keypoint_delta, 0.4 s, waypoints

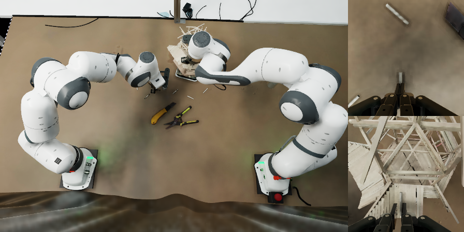R 89 1073 669, -2 96 30, 100 0 9, 12. L -126 1253 600, 1 100 0, -13 0 -99, 3. Camera 1273, -1 95 32, 100 1 0

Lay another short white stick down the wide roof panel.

R512501436485502489498501502 L508419514530499506519500497
